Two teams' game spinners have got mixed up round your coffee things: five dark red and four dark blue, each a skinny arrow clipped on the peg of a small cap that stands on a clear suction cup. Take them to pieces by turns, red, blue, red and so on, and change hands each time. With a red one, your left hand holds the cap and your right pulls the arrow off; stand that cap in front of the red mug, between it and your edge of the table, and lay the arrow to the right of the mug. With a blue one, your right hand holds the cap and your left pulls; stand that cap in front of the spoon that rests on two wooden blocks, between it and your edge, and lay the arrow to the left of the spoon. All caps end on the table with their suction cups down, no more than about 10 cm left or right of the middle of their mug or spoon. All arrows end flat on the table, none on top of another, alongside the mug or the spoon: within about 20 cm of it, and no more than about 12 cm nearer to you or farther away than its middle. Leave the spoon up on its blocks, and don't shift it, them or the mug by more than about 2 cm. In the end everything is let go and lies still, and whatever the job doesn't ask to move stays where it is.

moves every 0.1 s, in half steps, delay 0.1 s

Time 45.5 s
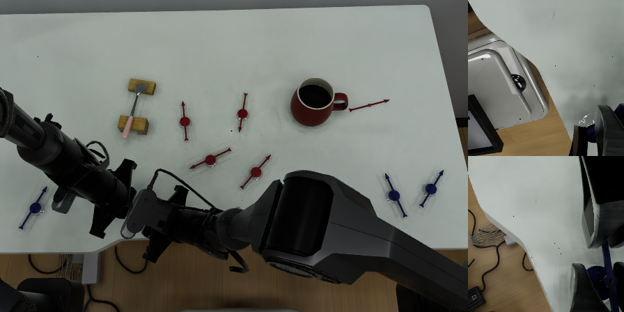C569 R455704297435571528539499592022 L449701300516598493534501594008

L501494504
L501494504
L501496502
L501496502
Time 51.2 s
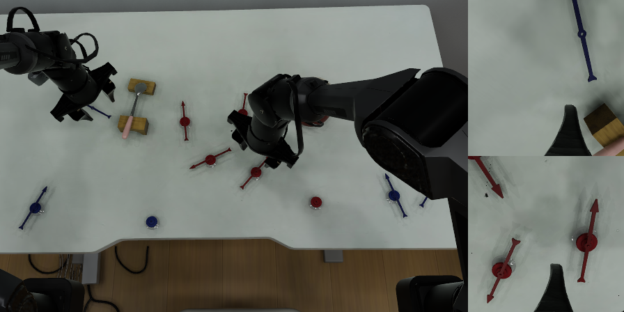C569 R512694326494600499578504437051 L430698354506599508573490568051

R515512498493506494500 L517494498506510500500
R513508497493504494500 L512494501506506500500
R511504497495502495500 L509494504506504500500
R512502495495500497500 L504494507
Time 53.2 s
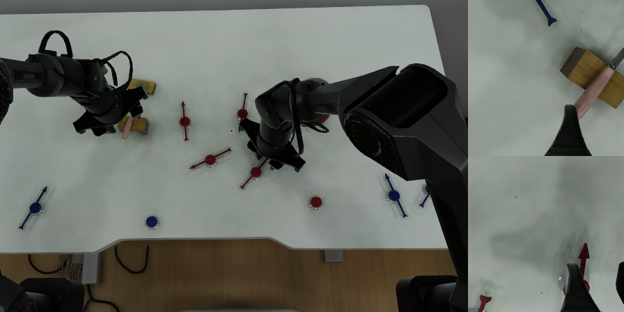C569 R518707327499600492576496435030 L446696344509598517590485542051

R497522512 L571496459518542503500
R497512510 L571496459518542501500
R496506509 L571494459518544501500
R496500507 L570494461520546501500
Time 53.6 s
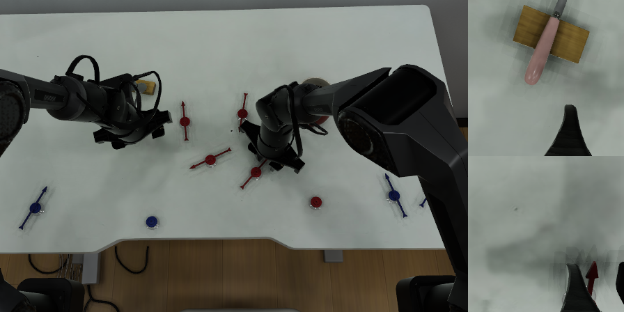C569 R518711327499600493576496435030 L458695336513596523597483518051

R496500507 L571494459521544499500
R496500507 L571496459521544499500
R496500507 L571494459521544499500
R497500505501500502470 L573494459521546497500
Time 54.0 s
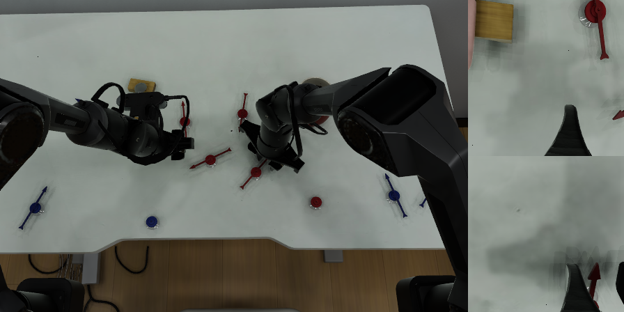C569 R518711328498600493576497435030 L470695329520594529598482492051

R499500504502500501470 L573494459521546497500
R499500502500500500485 L573494459522544495500
R500500500500500500493 L573494459524544496500
R502480499500502500493 L571496457524544496500
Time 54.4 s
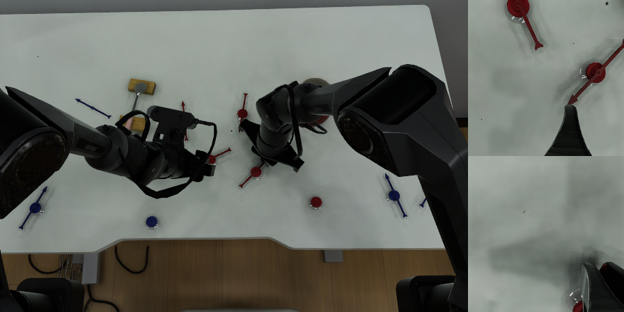C569 R518711329498600494576498435008 L482693321530589534592482466051

R503458497500502500493 L572496455524544496500
R519450484500512500493 L571500452522542494500
R533452469498522499493 L571504452522540494500
R552472452496528499493 L571504452522540494500
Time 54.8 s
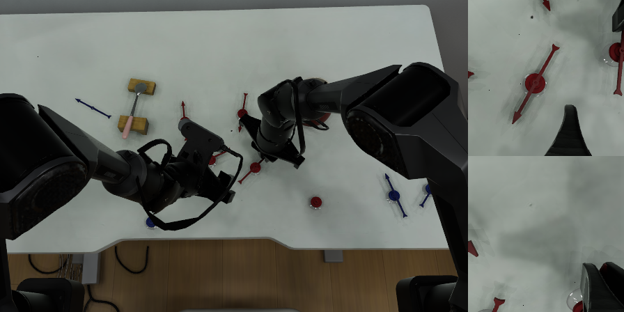C569 R518705329497600496575500434008 L494691314542583537580486441051

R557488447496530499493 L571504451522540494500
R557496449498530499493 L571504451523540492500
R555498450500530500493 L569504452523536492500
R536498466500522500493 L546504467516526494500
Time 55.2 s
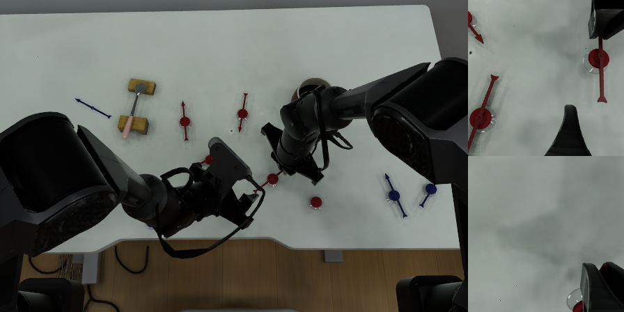C569 R528703320498600494565497424004 L506691306554575537564491424051

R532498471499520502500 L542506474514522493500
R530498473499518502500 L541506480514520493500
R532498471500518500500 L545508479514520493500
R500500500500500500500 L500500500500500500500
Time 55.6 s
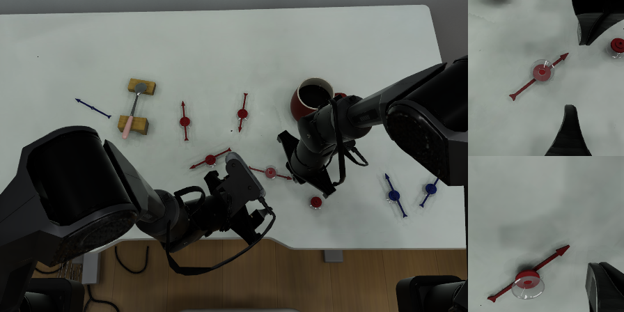C569 R534703315497600495556498417000 L514691301562570535552497415051

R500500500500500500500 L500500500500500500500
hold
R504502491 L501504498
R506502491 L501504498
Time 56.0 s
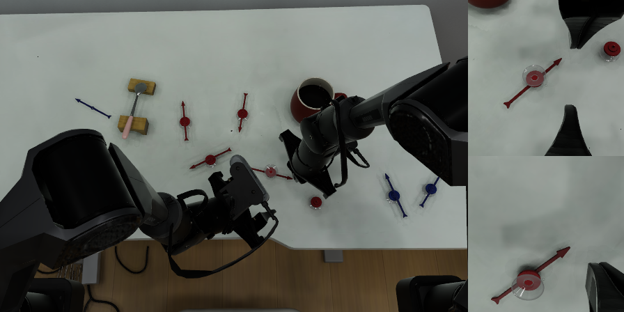C569 R533703317496600496555499417000 L514691301562570535552497414051

R496494491502486494540 L494508498501494498500
R486488492505470489540 L490514497503488495500
R477484494508460484540 L485518496506484493500
R469478500510456484521 L482524497508484492500
R468474502512458485507 L480524499508484492500
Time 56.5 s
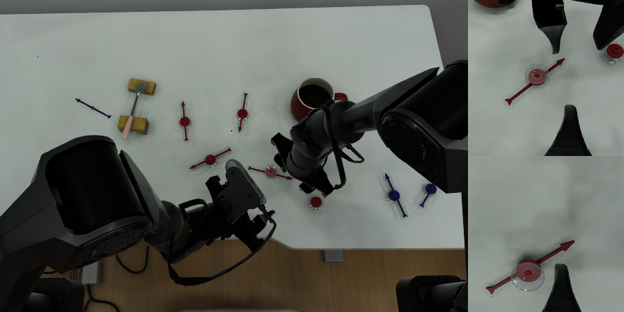C569 R530702317501600500568499426048 L513691300562567541556498417051

R471474501512458485500 L482522499508482492500
R471476501514458485500 L480520499508482494500
R475478502514460487500 L482520499506482493500
R483482502511472490500 L485516500503486495500
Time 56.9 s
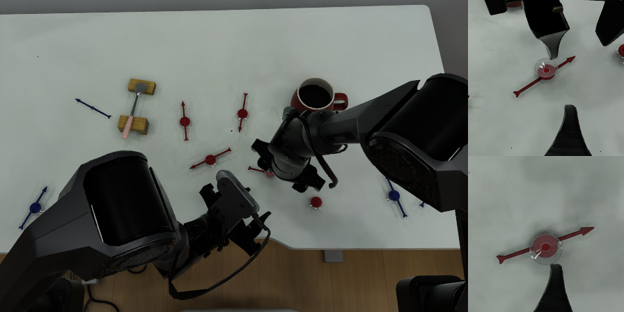C569 R525699317507599508584499445051 L511693300562561550563500422051

R485484502511474490500 L484518498503488495500
R487486503512474493500 L484518498503488495500
R487488503512472493500 L484518498503488495500
R486494505510476494500 L488514499503490497500
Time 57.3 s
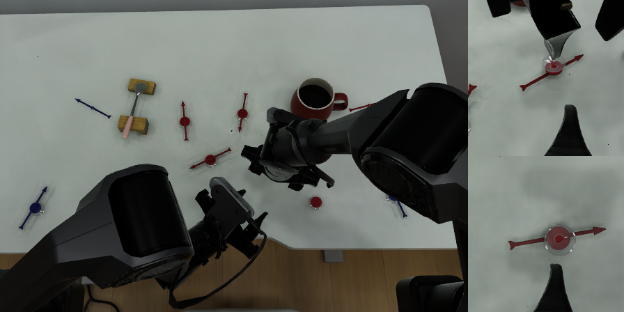C569 R522698318509598516592498461051 L509695300560557556568501427051

R488500505510478494500 L490510499500494500500
R488504505509480496500 L492510500
R491506502507484498500 L494510500
R494506498502492499500 L494510500
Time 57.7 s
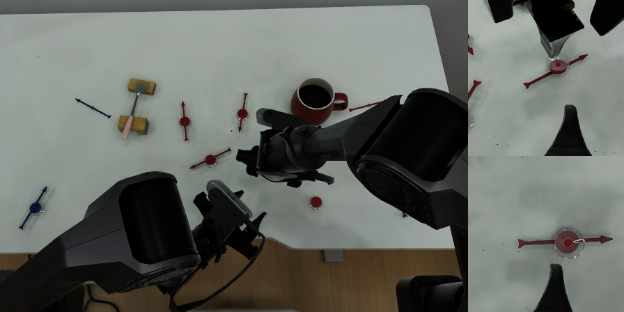C569 R520698320509597522596498472051 L509695300559556558569501428051

R499504496 L494510498
R502502494 L494510498
R502502494 L496506501
R502502494 L498504501
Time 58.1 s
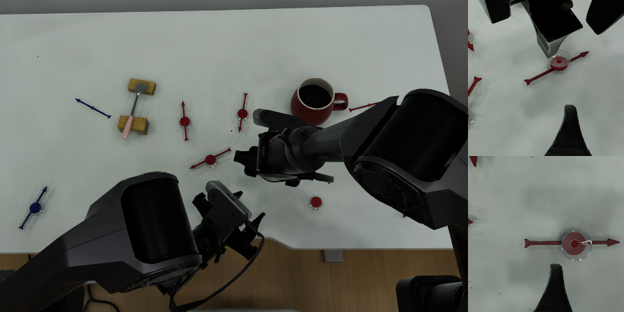C569 R520698320508597523596498473051 L508696300559557558570501428051

R502502494
R503502497
hold
hold
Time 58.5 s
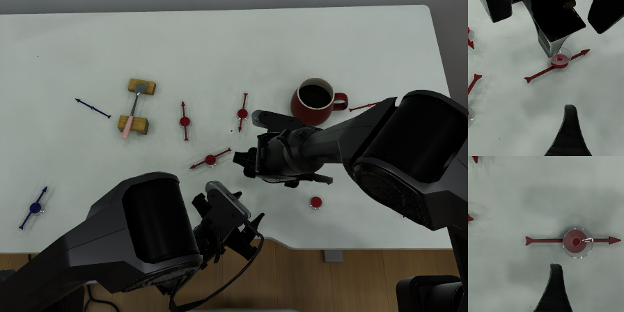C569 R519698319508597523596498473051 L508697300558557558570501429051

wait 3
R502524509502498499492
R501548519504498499492
R498556522
R489550524
R488536522503500505500
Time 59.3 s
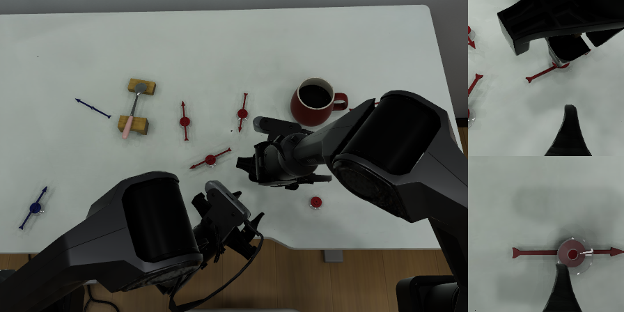C569 R521706320511597523597495475044 L508697300558557558570501429051

R491524520
R492512514
R491504512500502506500
R489500510500502506500
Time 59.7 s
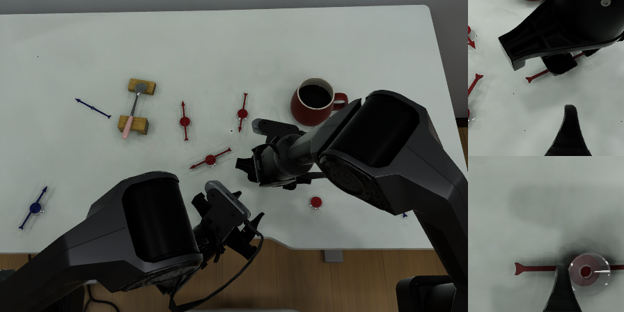C569 R521710322511596524597495475044 L508697300558557558570501429051

R489498510
R490498508
R490498508
R492498506501502504474
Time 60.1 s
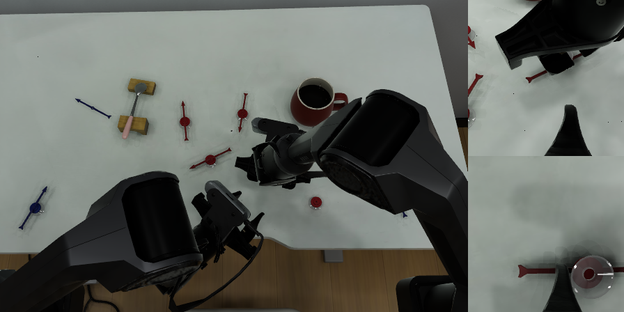C569 R520710322510597524597496475044 L508697300558557558570501429051

R495498503501500502474
R499500502500500500486
R500500500500500500493
R501492498493502502493
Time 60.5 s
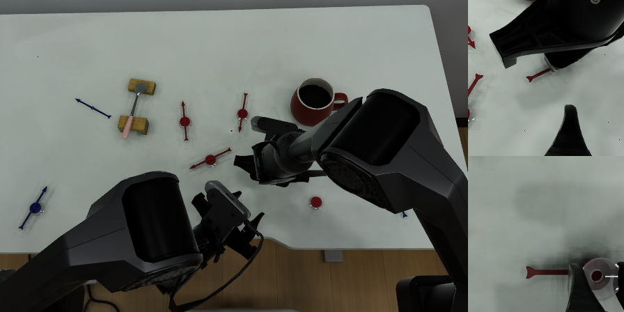C569 R520710323509597524597498474026 L508697300558557558570501429051

R500486494486506505493
R498484493475512508490
R496484493470516511490
R498486491466516512490
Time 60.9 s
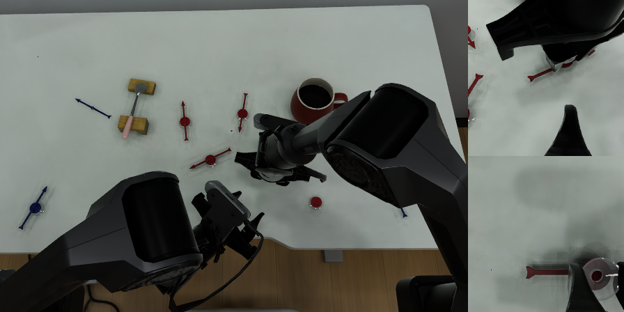C569 R520709322507599515595498469026 L508697300558557558570501429051

R501488488462516513490
R500490485461516514490
R498492483460516516490
R497498479460516518490
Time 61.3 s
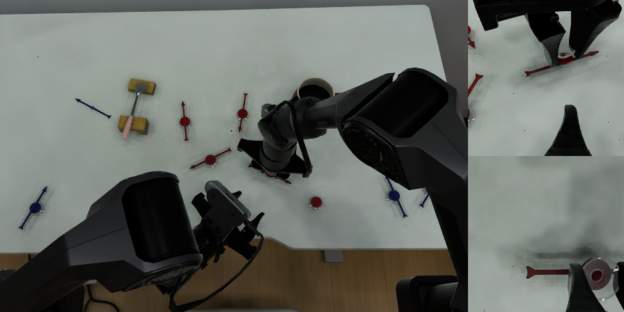C569 R519708321498600493591499458025 L508697300558557558570501429051

R498502477460516518490
R498502477460516518490
R497500479461516521490
R497502481464514519490
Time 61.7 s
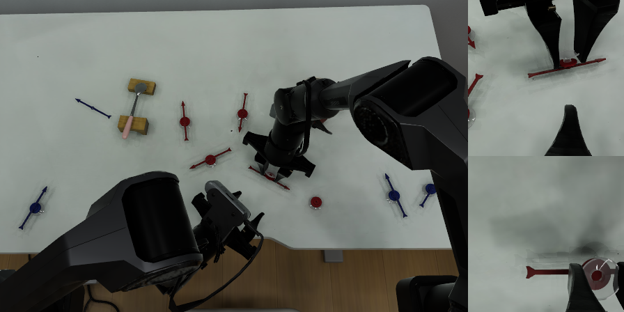C569 R519708320487596476586499449025 L508697300558557558570501429051

R494504482468512518490
R494506484478506513490
R496508484488502507490
R497504489495500505519
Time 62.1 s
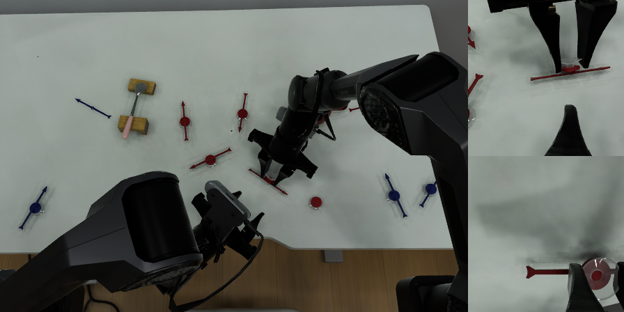C569 R519710318477590463582498443025 L508697300558557558570501429051

R498500491495498503519
R500498494498498501512
R500498492
R502476492
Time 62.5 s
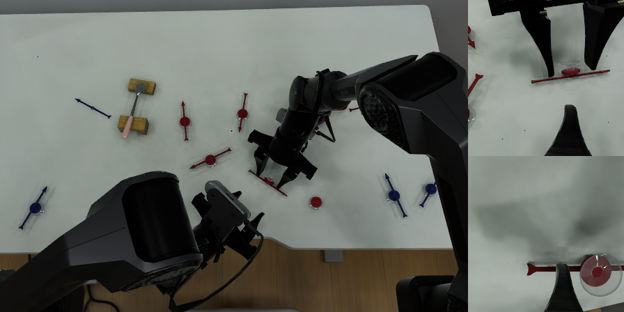C569 R518710318476590463582499443043 L508697300558557558570501429051

R503452495
R518438494503510495500
R533434494511522489500
R558454493517530482509 L506506508503494497500
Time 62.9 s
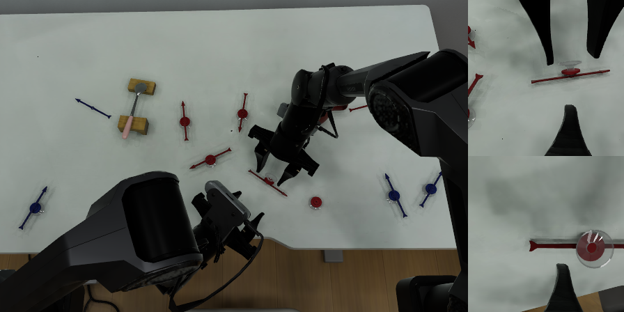C569 R520702317475591466580499440043 L508697300558557558570501429051

R573472497520532480509 L512512518506488493500
R582484497520532478500 L520516528508482492500
R583488497520532478500 L524516533509480490500
R556492498514522485500 L519510524506484491500
